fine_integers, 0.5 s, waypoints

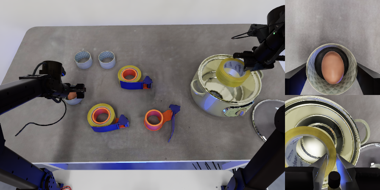R 400 -384 190, 16 -2 -99, -8 -100 0, 18. L 378 317 34, 41 1 -91, 3 -100 1, 78. Camera -8 -4 687, 51 1 -86, 2 -100 0
39966,-38441,19001,31169,-1262,2601,1785,37801,31710,3394,-30682,-485,-6664,7814

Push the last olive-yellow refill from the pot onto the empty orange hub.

39748,-38440,19692,31228,-1354,2675,0,37584,31609,3010,-30726,-481,-6524,3835
